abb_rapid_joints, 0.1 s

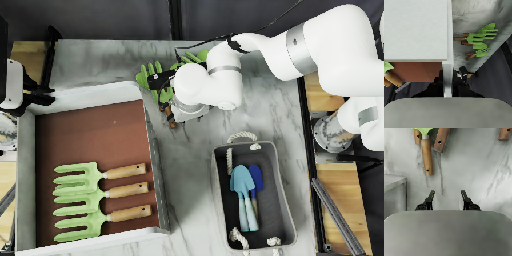R joints -1 9 -52 -6 42 73, 21 -61 114, 7 3 -100, 33 -94 0, 40. L joints -27 -69 -30 25 69 -40, -40 244 395, 11 -63 -77, 98 18 0, 11. Camera -333 -72 1007, 34 0 -94, 1 -100 0
T_ROB_R: MoveAbsJ [-1.1,9.0,-52.4,-5.8,41.9,72.8], vmax, fine, tool0;
T_ROB_R: g_MoveTo 40.0;
T_ROB_L: MoveAbsJ [-26.5,-69.1,-29.7,25.0,69.1,-40.2], vmax, fine, tool0;
T_ROB_L: g_MoveTo 11.1;

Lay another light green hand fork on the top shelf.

T_ROB_R: MoveAbsJ [-3.4,11.3,-54.4,-5.7,41.6,70.6], vmax, fine, tool0;
T_ROB_R: g_MoveTo 39.7;
T_ROB_L: g_MoveTo 0.0;
